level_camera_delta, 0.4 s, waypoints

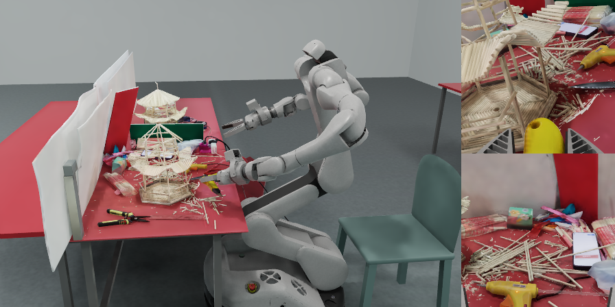R -29 637 2070, -93 36 -6, -8 -2 100, 119. L -95 721 1665, -65 41 64, 74 17 64, 44. Camera 822, 0 34 94, 100 0 0

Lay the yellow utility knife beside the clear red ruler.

L451527350501426494456
